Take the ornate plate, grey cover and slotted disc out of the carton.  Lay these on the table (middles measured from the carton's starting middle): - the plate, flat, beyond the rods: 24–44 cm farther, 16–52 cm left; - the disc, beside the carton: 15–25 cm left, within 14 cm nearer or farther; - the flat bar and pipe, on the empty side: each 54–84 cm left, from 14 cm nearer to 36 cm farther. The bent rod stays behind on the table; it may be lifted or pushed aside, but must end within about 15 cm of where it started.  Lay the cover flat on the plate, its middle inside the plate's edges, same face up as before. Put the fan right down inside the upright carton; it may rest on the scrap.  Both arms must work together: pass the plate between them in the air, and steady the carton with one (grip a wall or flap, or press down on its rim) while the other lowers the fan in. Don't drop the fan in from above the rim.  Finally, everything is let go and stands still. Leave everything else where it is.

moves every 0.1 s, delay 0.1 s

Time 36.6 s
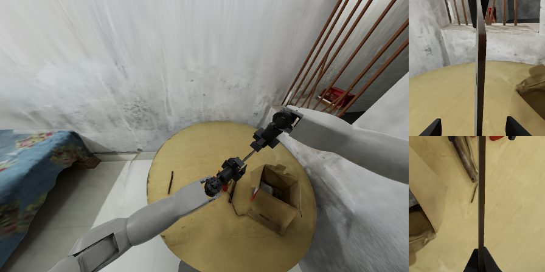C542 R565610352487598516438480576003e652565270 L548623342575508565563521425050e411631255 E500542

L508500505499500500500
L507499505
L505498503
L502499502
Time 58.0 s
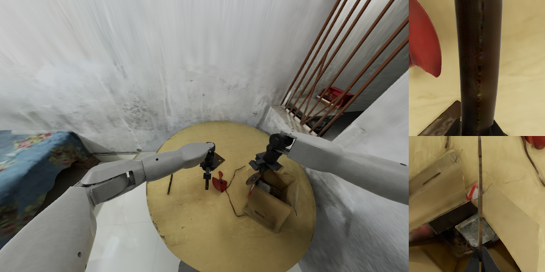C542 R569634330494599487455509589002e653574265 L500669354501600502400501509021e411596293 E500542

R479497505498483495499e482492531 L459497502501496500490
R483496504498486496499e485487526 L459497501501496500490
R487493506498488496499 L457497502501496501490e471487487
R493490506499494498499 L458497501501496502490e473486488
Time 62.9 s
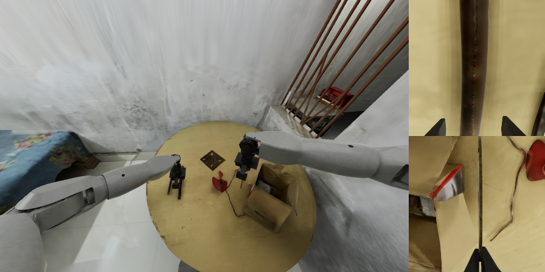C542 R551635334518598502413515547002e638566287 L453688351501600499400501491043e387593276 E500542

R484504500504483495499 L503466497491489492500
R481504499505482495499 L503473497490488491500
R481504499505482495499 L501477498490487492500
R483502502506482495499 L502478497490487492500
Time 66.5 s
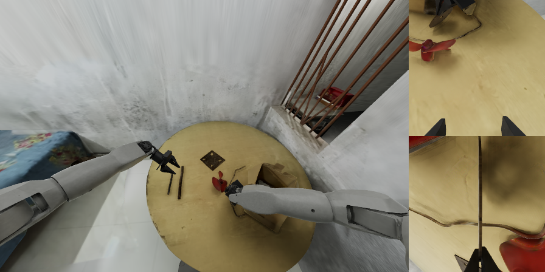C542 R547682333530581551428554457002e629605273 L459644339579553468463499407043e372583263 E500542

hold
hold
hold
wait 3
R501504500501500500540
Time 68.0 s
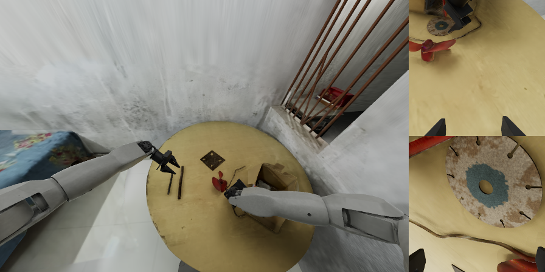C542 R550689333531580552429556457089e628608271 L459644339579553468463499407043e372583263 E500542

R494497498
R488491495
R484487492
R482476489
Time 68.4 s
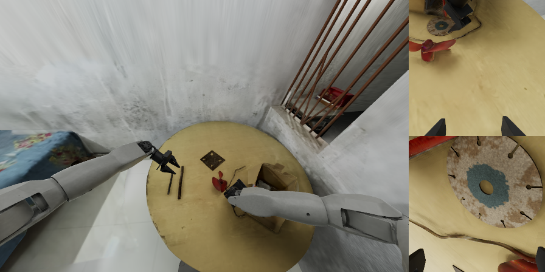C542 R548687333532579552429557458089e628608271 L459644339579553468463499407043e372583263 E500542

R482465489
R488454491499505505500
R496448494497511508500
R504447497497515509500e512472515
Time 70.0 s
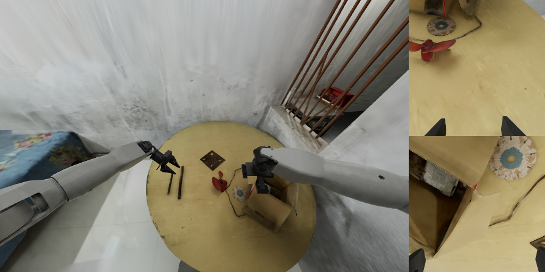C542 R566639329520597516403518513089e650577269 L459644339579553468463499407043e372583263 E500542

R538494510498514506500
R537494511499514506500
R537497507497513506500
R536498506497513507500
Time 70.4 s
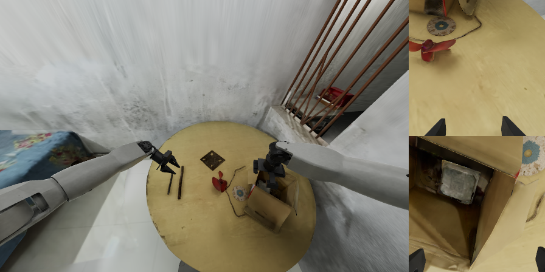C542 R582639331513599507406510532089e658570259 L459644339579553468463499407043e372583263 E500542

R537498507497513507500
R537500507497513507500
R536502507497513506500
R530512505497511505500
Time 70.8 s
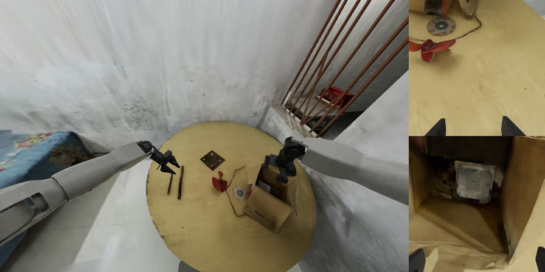C542 R596639334505600502412503548089e662568252 L459644339579553468463499407043e372583263 E500542

R524522504498509505500
R512531501498505503500
R504537497
R498539497
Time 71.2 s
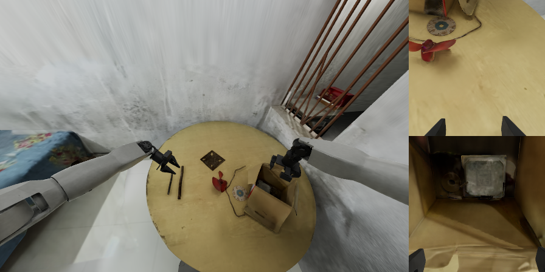C542 R603648336502600500417501555089e663569249 L459644339579553468463499407043e372583263 E500542

R495537499
R496536499
R498536499
R498537499
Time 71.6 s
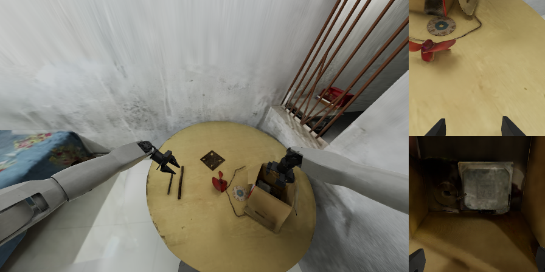C542 R603663336501600500416501554089e661573251 L459644339579553468463499407043e372583263 E500542

R497537499
R497523499
R497520499e496513500
R498520501e495513500
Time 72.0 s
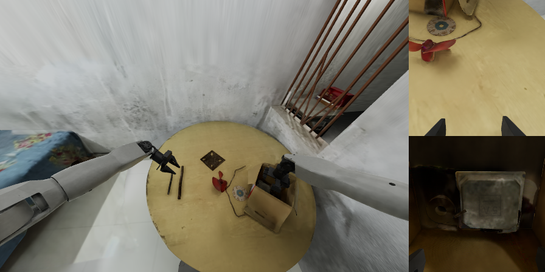C542 R602673335501600500416501554089e658578253 L459644339579553468463499407043e372583263 E500542

R498523498
R496521495
R497516498
R498511501
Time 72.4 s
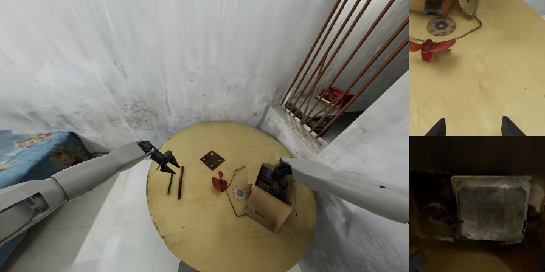C542 R603681335501600499416501554089e657581253 L459644339579553468463499407043e372583263 E500542

R498509501
R497506500
R497506500
R498507500
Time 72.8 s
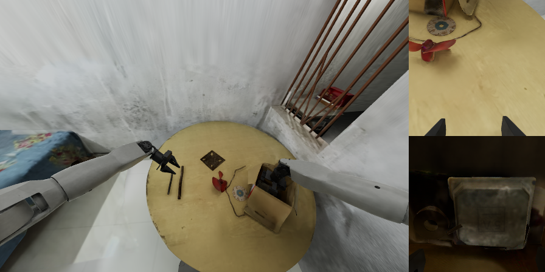C542 R602683336501600500416501554089e656582254 L459644339579553468463499407043e372583263 E500542

R498508500
R497509499
R497507499
R497503499
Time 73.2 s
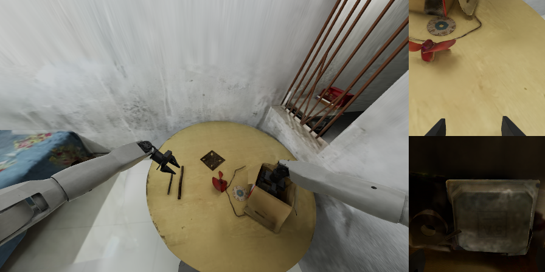C542 R602686336501600500416501554090e656583254 L459644339579553468463499407043e372583263 E500542

R498501500
hold
R498500500
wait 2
R498508501
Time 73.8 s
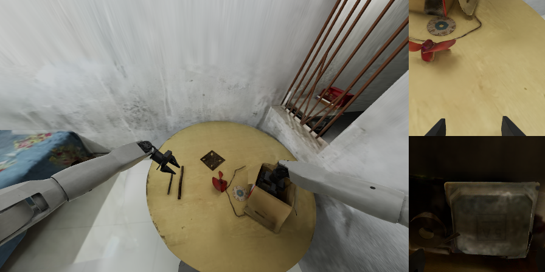C542 R602686336501600500416501554089e655584254 L459644339579553468463499407043e372583263 E500542

R496515502501501501500
R495520502
R494522500
R499516498500501501500
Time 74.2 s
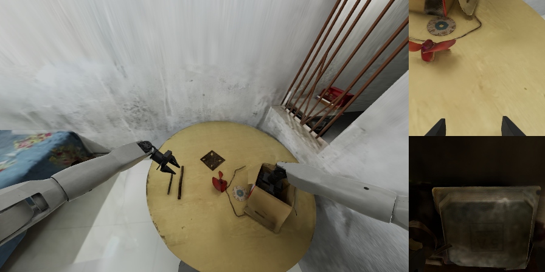C542 R601692337500600501417500555089e654586255 L459644339579553468463499407043e372583263 E500542

R503511496
R510506493501501502500
R514504492502500502500
R515503493504500505500
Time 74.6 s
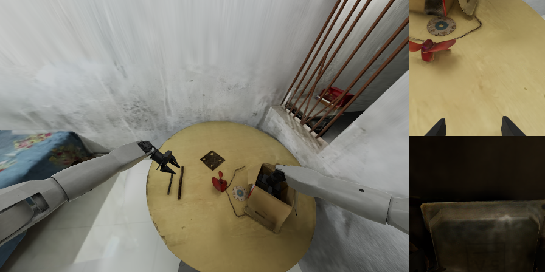C542 R601695336495600504417494556090e654587254 L459644339579553468463499407043e372583263 E500542

R513505493505500508500
R506505495504501507500
R503505498502501504500
R499503500
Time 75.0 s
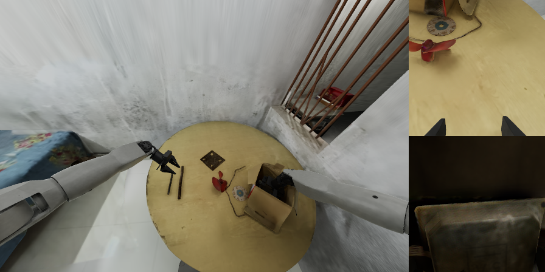C542 R604697335486599510419483556090e657585249 L459644339579553468463499407043e372583263 E500542

R497504501500499500500
R495504502499499499500
R496503502
R496504501499500499500
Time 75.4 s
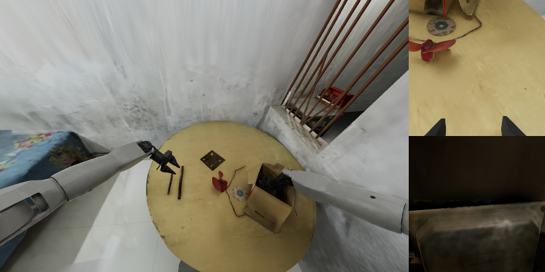C542 R603698335487599510418483555090e656586250 L459644339579553468463499407043e372583263 E500542

R498505502499500498500
R498504501
R498503500
R499502500
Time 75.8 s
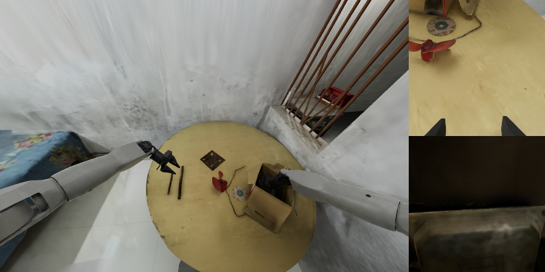C542 R603699336488599508418486555091e655587251 L459644339579553468463499407043e372583263 E500542

R499502500
R499503500
R499503500
R499502500
R499502500
R499503500
R499502500
R499502500
R499502500
R499502500
R499502500500500500460
R499502500500500500460
R499502500500500500460
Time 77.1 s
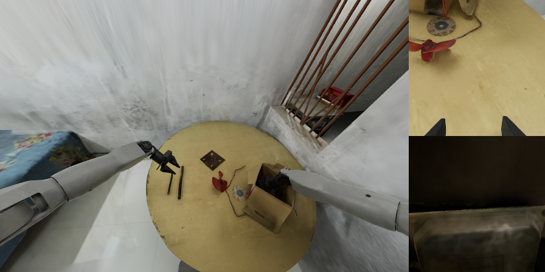C542 R602699336488599508418486555090e655587251 L459644339579553468463499407043e372583263 E500542

R499502500500500500460
R500502500500500500460
R499502499
R499502499
R500493500
R499483499
R501464500
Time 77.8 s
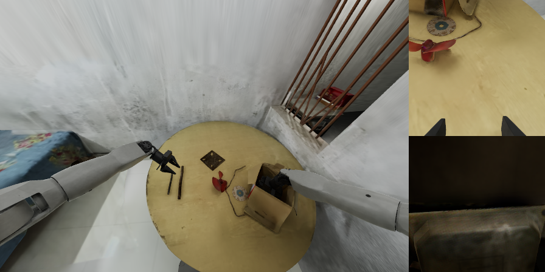C542 R602698334489599508417486555090e656586250 L459644339579553468463499407043e372583263 E500542

R503448502
R503437505
R504434506
R503434504
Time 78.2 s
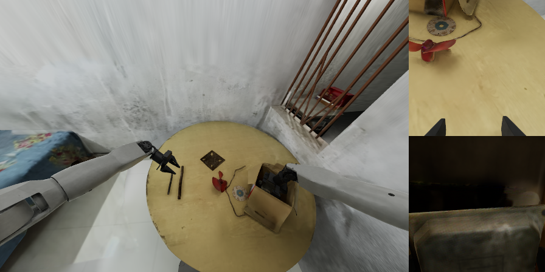C542 R602681334489599507418487555090e660579247 L459644339579553468463499407043e372583263 E500542

R503435503
R502435503
R501434504
R491445509503500500490e503492497
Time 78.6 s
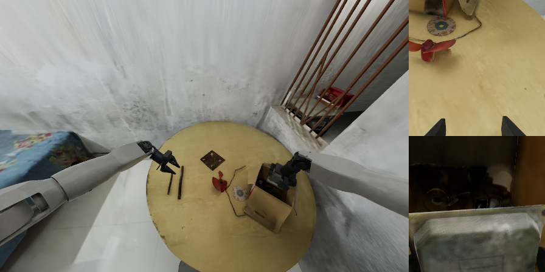C542 R602654334489599507418487556090e664571244 L459644339579553468463499407043e372583263 E500542

R482455515504500499490e498500507
R471480513503500499490
R464497511502499498490
R462499517504498498490
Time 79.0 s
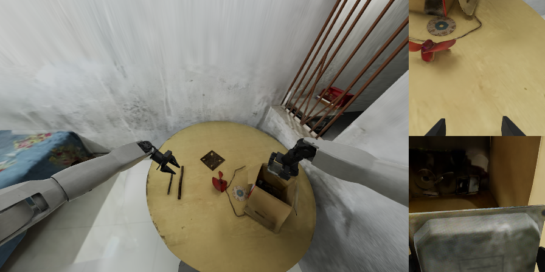C542 R594643340491599512419486556090e663571247 L459644339579553468463499407043e372583263 E500542

R464497519505498498490
R465496521505499498490
R466496521505500498490
R466497521505500498490
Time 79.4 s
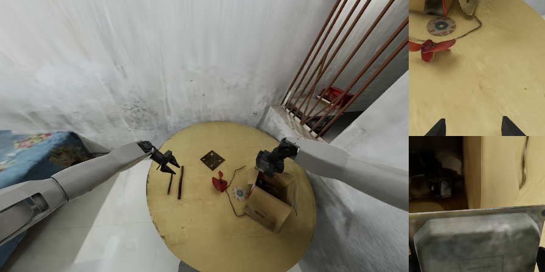C542 R581643348494598518417485554090e656576258 L459644339579553468463499407043e372583263 E500542

R466497520504499498490
R466497520504499498490
R466497520505499498490e477517525
R465497520505499498490e475517524
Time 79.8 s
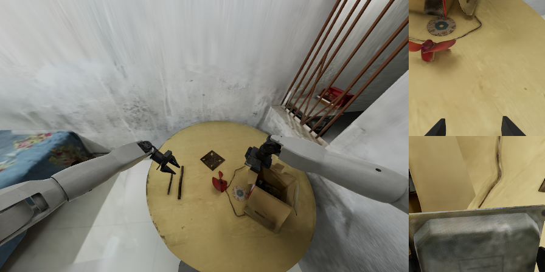C542 R569643355498597524417485553090e648582268 L459644339579553468463499407043e372583263 E500542

R465500519504500498490
R465500518504500498490
R465499518504499498490
R466496520505499498490
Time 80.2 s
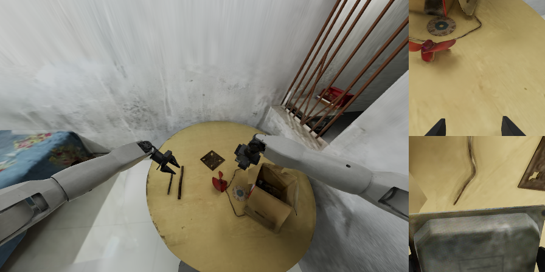C542 R556645362501596529416485552090e638587277 L459644339579553468463499407043e372583263 E500542

R466495521505500498490
R466497521505500498490
R467500521505500497490
R468504522505500498490
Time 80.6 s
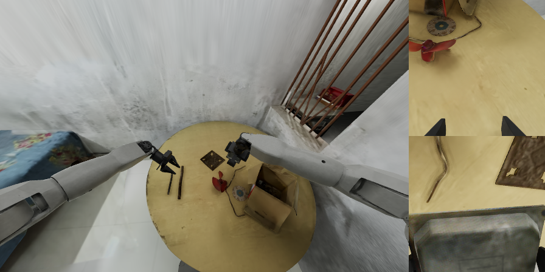C542 R543645371505593536416484552090e628591285 L459644339579553468463499407043e372583263 E500542

R469508521504499498490
R472511521504499498490
R474513522505500498490
R476517521505500498490e470513510
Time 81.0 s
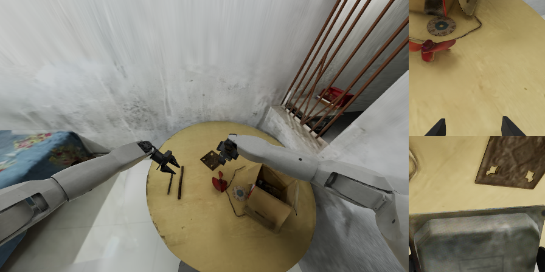C542 R533652379508591541415484551090e616594292 L459644339579553468463499407043e372583263 E500542

R478520520504500498490
R481526517502500499490
R484527517502500499490
R486527517503500498490
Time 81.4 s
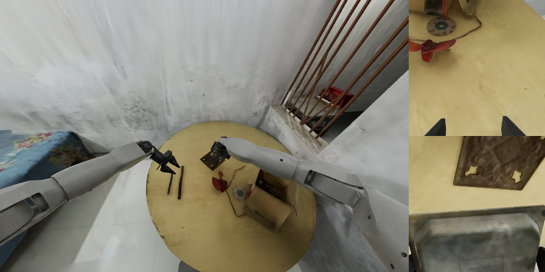C542 R526661387510588546415484550090e605599295 L459644339579553468463499407043e372583263 E500542

R486528516503500498490
R485528516503500499490
R485528516503500499490
R486528516503500498490
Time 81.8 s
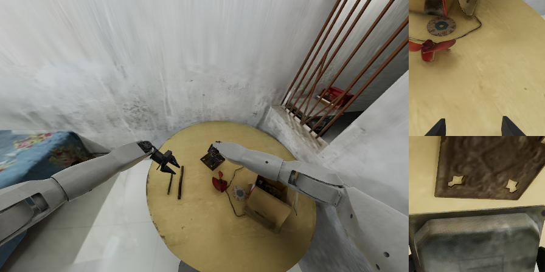C542 R522672393512586549415483550090e596603296 L459644339579553468463499407043e372583263 E500542

R486527516503500498490
R489515510
R491513507
R494516508501500500490
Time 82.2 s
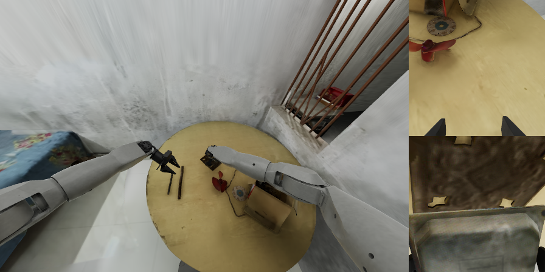C542 R517683397513584552414484548090e585606297 L459644339579553468463499407043e372583263 E500542

R498516509
R496514505
R495512502
R496510501
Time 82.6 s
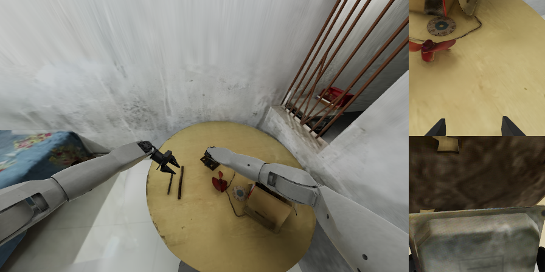C542 R517689401514584553415483549090e580608297 L459644339579553468463499407043e372583263 E500542

R498508501501500499490
R500503501
R499503501
R499504502
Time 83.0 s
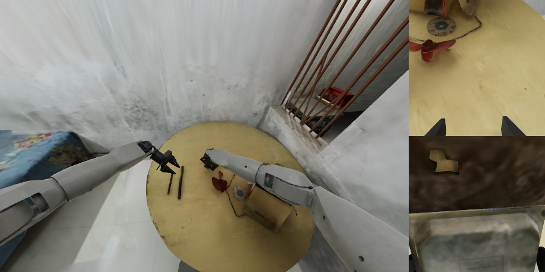C542 R517692400515583553414484549090e578609296 L459644339579553468463499407043e372583263 E500542

R499505502
R499506500
R499504500
hold
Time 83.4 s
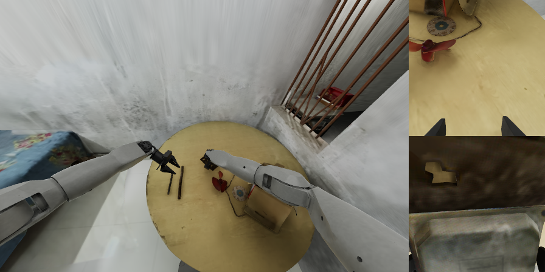C542 R517694400515583553414484549090e576610296 L459644339579553468463499407043e372583263 E500542

R499498501
R499497501
R499497502
R501498502
R501498501
R500498501
R501499501
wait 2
R501499501500500500514
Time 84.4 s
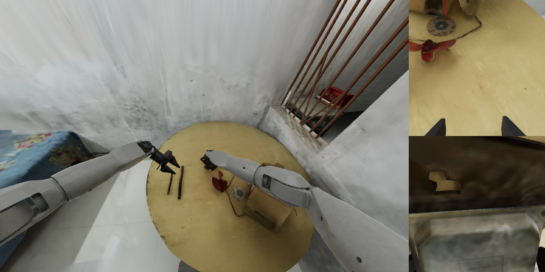C542 R516695400515583553414484549090e576610296 L459644339579553468463499407043e372583263 E500542

R500500500
hold
hold
hold
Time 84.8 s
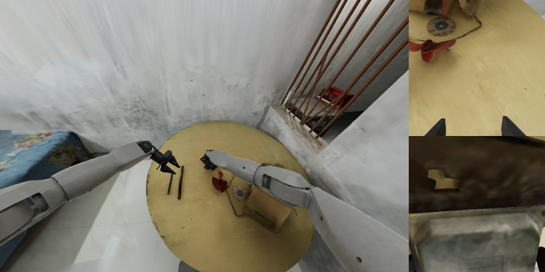C542 R516695400515583553414484549091e576610296 L459644339579553468463499407043e372583263 E500542

R500504500
R500507500
R500510500
R499511498
R497507497
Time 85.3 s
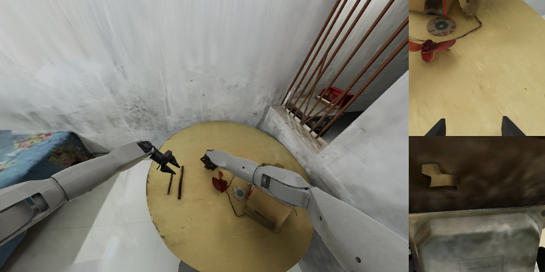C542 R517696402515583554415483549091e575610296 L459644339579553468463499407043e372583263 E500542

R497504496
R497493496
R499484497498500501500
R496471493494500504500
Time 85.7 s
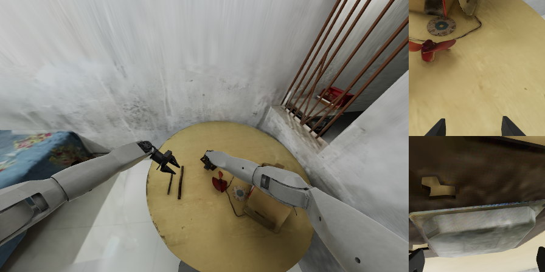C542 R515695400514583553414484548091e577609296 L459644339579553468463499407043e372583263 E500542

R497461492491500507500
R498459494491500507500
R500465495492501506500
R499483495495500503500
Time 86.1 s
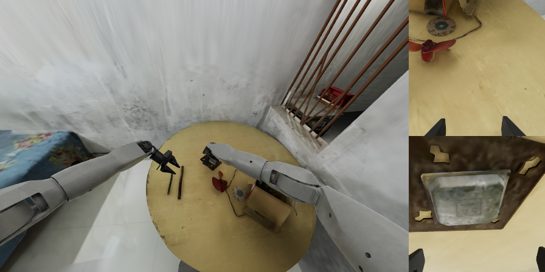C542 R514678398507590543416482551091e583606298 L459644339579553468463499407043e372583263 E500542

R500497496
R500505495
R500506495
R500505496
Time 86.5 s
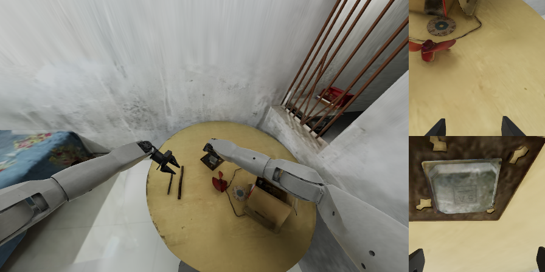C542 R513676398506590542416481551091e584604299 L459644339579553468463499407043e372583263 E500542

R500504496
R500504497
R500503498
hold
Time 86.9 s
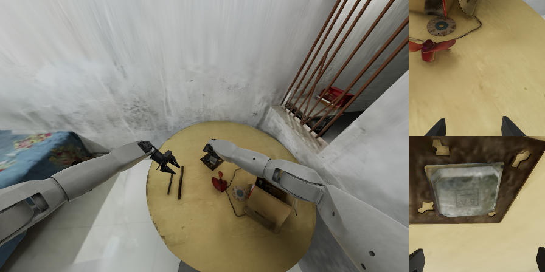C542 R513677397506591542416482551091e584604298 L459644339579553468463499407043e372583263 E500542

hold
hold
hold
R503495494497499498460
R506490488493498497460
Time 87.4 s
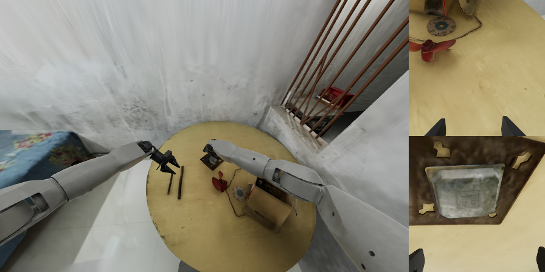C542 R514678395507592539416484551076e585604299 L459644339579553468463499407043e372583263 E500542

R508482482488497495460
R513475481486496493479
R513471481486495493495
R512470481486495493500
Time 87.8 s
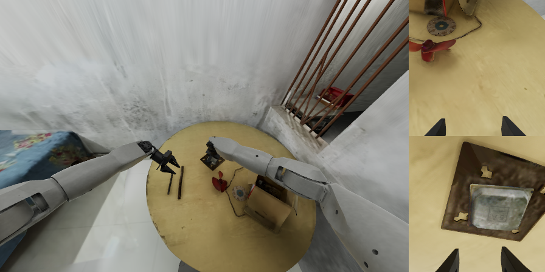C542 R518672385514597519412503547034e587601300 L459644339579553468463499407043e372583263 E500542

R512473479485496493500
R511475477485496493500
R508482474487495494500
R506488472488496495500e509482508
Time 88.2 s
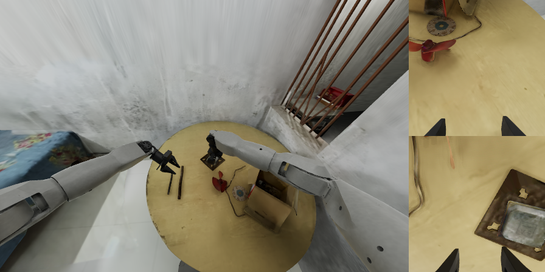C542 R522663374524597499411522539034e589597302 L459644339579553468463499407043e372583263 E500542

R504494483493498497500e508479509
R504496490498499497500
R500497489499500499500
R500503485498499499500e507487505
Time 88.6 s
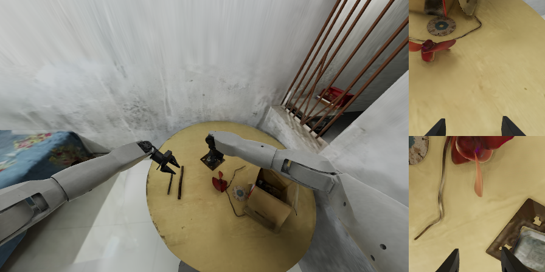C542 R523662366527596492410528534034e591592304 L459644339579553468463499407043e372583263 E500542

R499507487e506484506
R500504493
R499498499
R499499499
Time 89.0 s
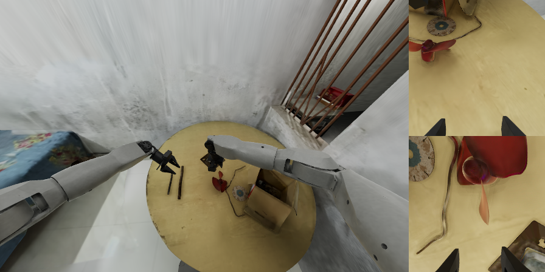C542 R522666360528595489410530533034e593590305 L459644339579553468463499407043e372583263 E500542

Re501492503
R499501499e501492504
R499500499
R497500498
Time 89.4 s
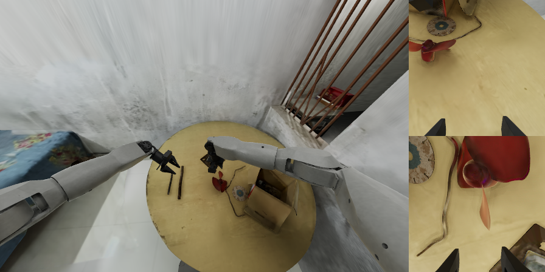C542 R522668359529595489411530533034e593589305 L459644339579553468463499407043e372583263 E500542

R498502497
R499502498
hold
hold
